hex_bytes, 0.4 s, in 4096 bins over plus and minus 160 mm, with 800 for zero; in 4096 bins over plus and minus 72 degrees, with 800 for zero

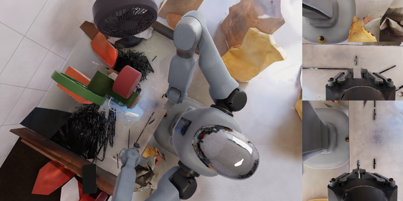R 133 1236 67, 0 100 -1, -86 1 51, 4. L -98 1234 -250, 0 100 0, -49 0 -87, 19. Camera 1272, 0 100 4, 100 0 0

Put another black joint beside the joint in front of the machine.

7FB7FC82C802802802FFF8117FD837801800804CE5
